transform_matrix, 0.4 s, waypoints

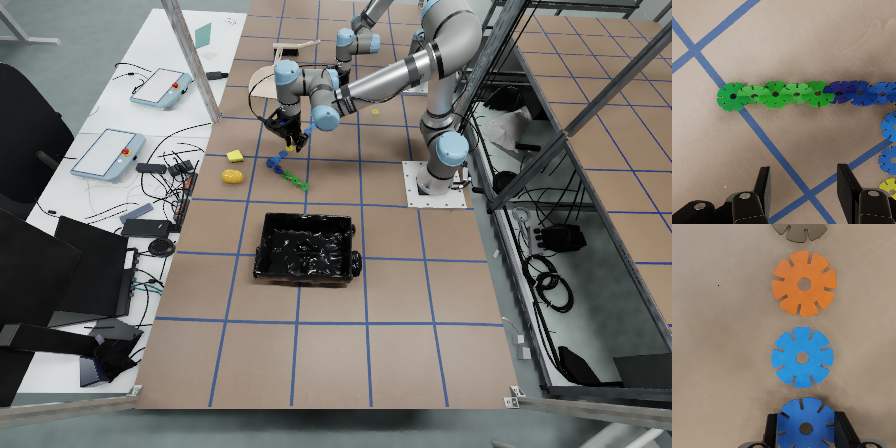R 407 -157 23, 1 0 -100, 82 -57 1, 38. L 596 333 175, 0 0 -100, 82 -57 0, 44. Camera 460 1130 1018, -3 -48 -88, -100 -1 5
right matrix: 0.574 0.819 0.005 0.407 0.819 -0.574 -0.002 -0.157 0.002 0.005 -1.000 0.023; gripper: 0.038
left matrix: 0.574 0.819 -0.002 0.596 0.819 -0.574 0.001 0.333 -0.001 -0.002 -1.000 0.175; gripper: 0.044

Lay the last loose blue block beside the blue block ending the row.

right matrix: 0.581 0.814 -0.002 0.405 0.814 -0.581 -0.002 -0.159 -0.003 -0.001 -1.000 0.013; gripper: 0.036
left matrix: 0.574 0.819 0.000 0.597 0.819 -0.574 0.001 0.333 0.001 0.000 -1.000 0.174
